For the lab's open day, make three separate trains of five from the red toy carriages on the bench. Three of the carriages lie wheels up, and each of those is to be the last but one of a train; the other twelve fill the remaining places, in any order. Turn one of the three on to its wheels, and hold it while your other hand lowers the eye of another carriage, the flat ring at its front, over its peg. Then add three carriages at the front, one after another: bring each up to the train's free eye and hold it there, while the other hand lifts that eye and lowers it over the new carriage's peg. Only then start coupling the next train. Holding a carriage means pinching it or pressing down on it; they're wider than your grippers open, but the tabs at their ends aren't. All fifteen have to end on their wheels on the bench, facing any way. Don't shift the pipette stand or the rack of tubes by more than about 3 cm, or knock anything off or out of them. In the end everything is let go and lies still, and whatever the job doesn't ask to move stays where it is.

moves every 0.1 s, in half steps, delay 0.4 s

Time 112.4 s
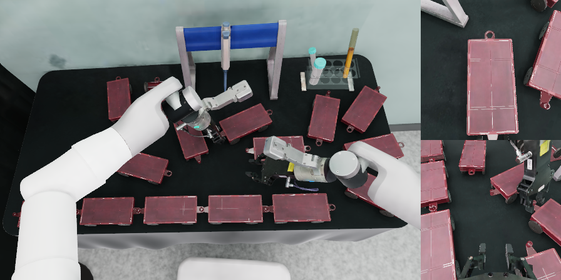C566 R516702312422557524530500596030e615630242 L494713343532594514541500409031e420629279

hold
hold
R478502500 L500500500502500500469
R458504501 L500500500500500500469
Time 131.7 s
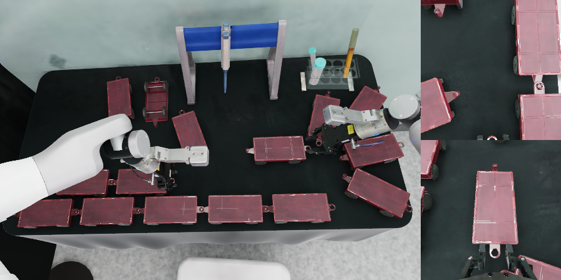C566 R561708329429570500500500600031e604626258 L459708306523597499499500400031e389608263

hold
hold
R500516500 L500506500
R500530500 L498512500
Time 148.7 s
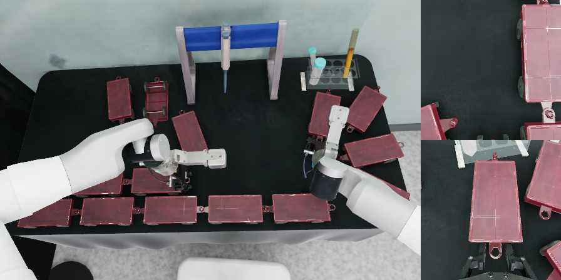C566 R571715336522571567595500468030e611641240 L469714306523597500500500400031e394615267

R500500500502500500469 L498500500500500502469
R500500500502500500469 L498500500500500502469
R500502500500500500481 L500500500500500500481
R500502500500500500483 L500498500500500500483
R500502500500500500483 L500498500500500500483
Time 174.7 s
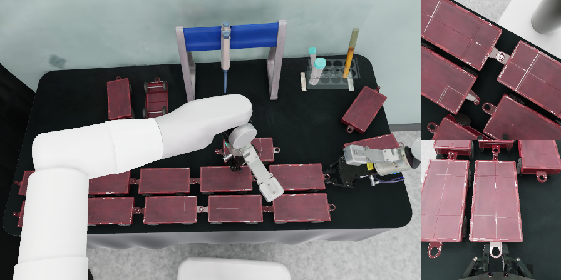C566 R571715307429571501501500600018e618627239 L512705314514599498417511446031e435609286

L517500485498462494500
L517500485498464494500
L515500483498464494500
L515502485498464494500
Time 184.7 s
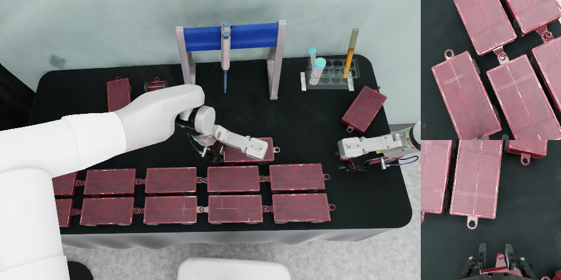C566 R580705317455589511491484598030e621617237 L494705324523597502459512409031e423601283

R502504506507498491500 L435502541503518508500
R502506504505498492500 L435502539503518508500
R502506504505498492500 L433502539505520508500
R502506504505498492500 L431502540505522508500
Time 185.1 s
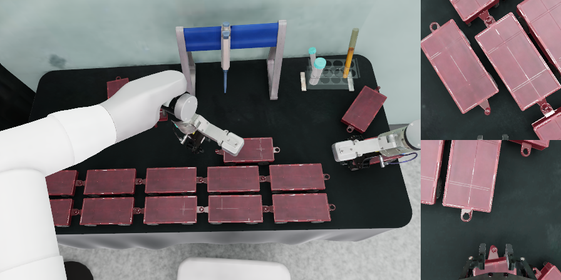C566 R582705319464592516487478597030e622616236 L480705332517598501446510417031e421600282

R500508502506498494500 L436502533503520508500
R500506500 L437502535505524510500e494518498
R500506498502498498500 L437504537507530511500e496520500
R500504498 L462504523504518506500
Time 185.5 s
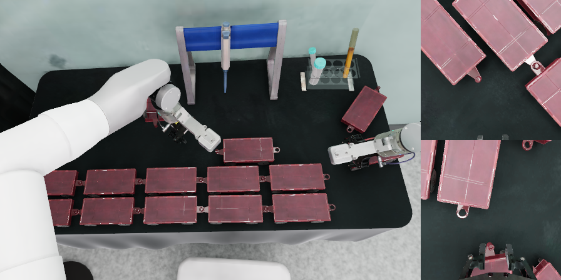C566 R583706320470593520484474595030e622615236 L468705340513599501433509427031e420602282

R498504498 L466502521504520506500
L458502523507530508500
L454502528509532509500
L460502523509532509500
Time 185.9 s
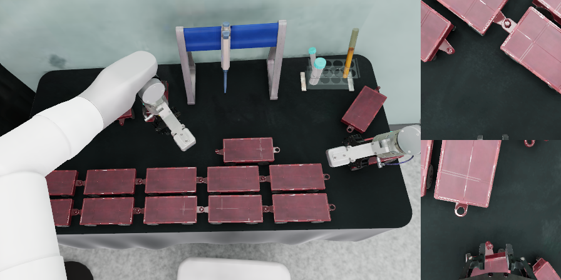C566 R583707321472593522482472594030e622615235 L456705347507600502420507441031e419604282

L477500514504520506500e490510497
L481498512504520506500e486510495
L481502512508526503500
L483502507506518504500
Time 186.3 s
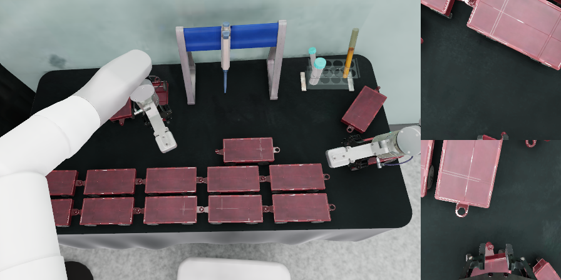C566 R583707321472593522482472594030e622615235 L448706351503600506409505459031e419604282

L484500505504518504500
L487500509506522504500
L485500507506522504500
L488506503504516504500
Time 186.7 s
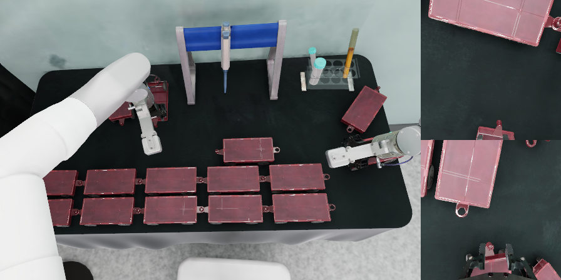C566 R583707321472593522482472594030e622616235 L444706354500599511403503475031e417605282

L490510503504512502500
L492514503504512502500e486514495
L490512499502510502500e486514495
L500508496
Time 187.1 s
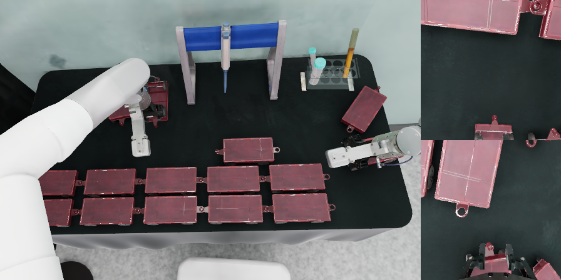C566 R583707321472593522482472594030e622616235 L441706356500599515401501490031e416605281

hold
hold
hold
R502510500 L500520502
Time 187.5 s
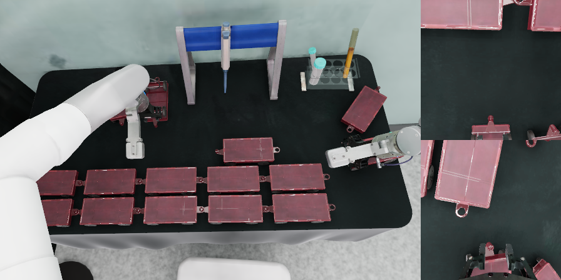C566 R583707321472593522482472594030e622616236 L440708356500598518400500497031e414606280

R504520500 L500538504
R504516498 L500530502
R502512498 L500528504
R502510502 L499528508
R502512500 L500532504
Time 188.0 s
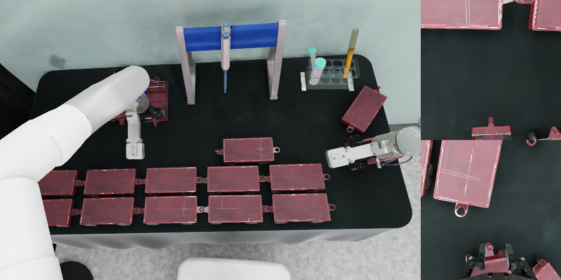C566 R583708321472593523482472594030e622616236 L440710357500598518400501498031e415608281

R502508500 L500518502
R500508498 L500514504
R500510500 L500514506
R502510500 L500516504
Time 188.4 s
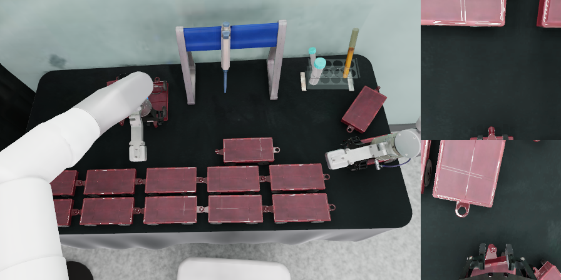C566 R584711321472593522482472594030e621617236 L440716357500598517400501498031e417612281

R502512500 L500510502
R502512500
R502512498
R502510500
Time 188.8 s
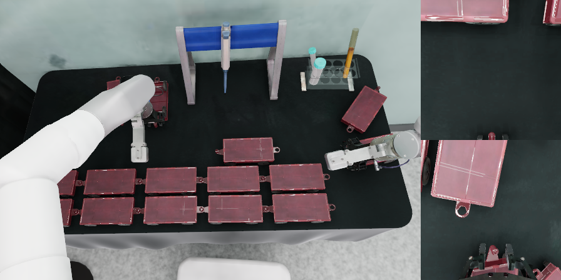C566 R584713321472593522482472594030e621617237 L440719358500598517400501497031e419614282

R500506500
hold
hold
hold
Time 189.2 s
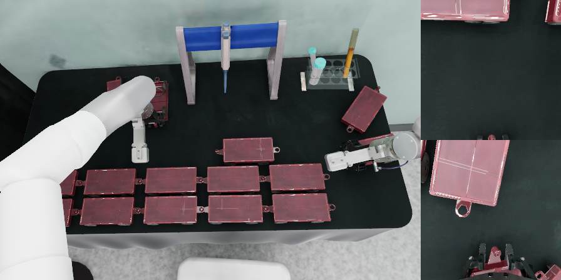C566 R584715321472593522482472594030e621618237 L440720358500598517400500497031e420615282

R500500500500500500469 L500500500500498500470
R500500500500500500470 L500500500500498500470
R500500500500500500481 L502500500500500500481
R500500500500500500485 L502500500500500500485
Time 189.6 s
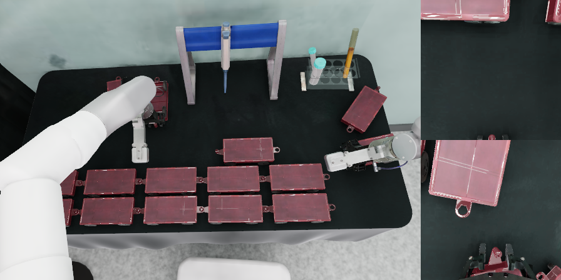C566 R584716321472593522482472594030e621618238 L440720358500598517400500497031e420615282

R500500500500500500485 L502500500500500500485
R500500500500500500485 L500500500500500500485
hold
hold
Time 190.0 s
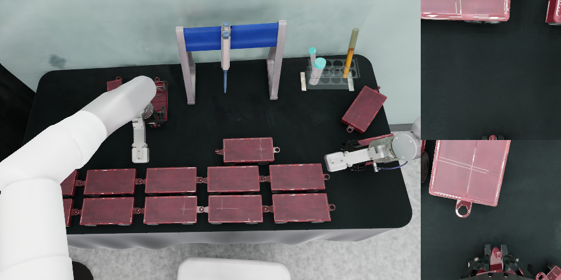C566 R584716321472593522482472594015e621618237 L440720358499598517400500497016e420615282

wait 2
R498488498500508500490 L509488493500492500490
R496478494500514500490 L517476487500486500490
R493478492500520500490 L528480480502478498490
R493488491500526500490 L532490475502470498490
R489494489502530502490 L540498467498468498490
R489496485500532502490 L541496467498466500490
R489498483500534500490 L545498466500464500490
R487498485500534500490 L549498464500466498490
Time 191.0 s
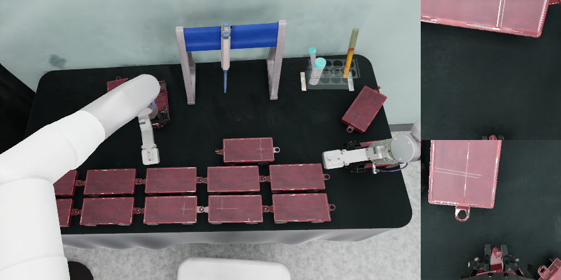C566 R584713320476594525493473596015e622617235 L444717355497598518401500483016e418613282

R489504485500524502490 L549500464500466498490
R493508491500518502490 L547500464500464500490
R498512494500512500490 L547500464498466500490
R496512496 L545500464498466498490
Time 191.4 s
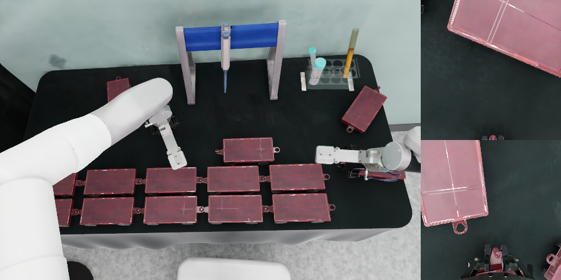C566 R582713317482594531517472595015e623617232 L452717348492598516409500458016e418612282

R496506498 L542500469500464498490
L540502471500464500490
L536500473500466500490
L534500475500466498490
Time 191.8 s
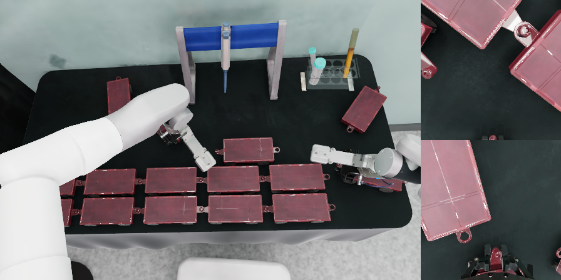C566 R581715315486593533527472592015e623618231 L460717341488598513424500435016e420614282

L528500478500464498490
L526500480498464500490e525498506
L523500482498464500490e527496506
L517498491502464502490
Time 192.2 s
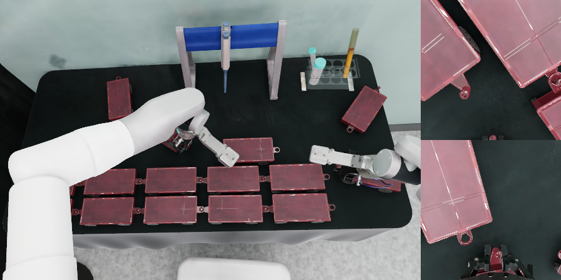C566 R581716315486593533527472592015e623618231 L468717336486598510445501417016e424615283

L513500491502464500490
L517500489500466498490
L510500495500480500490
L508506497500486500490e514496503
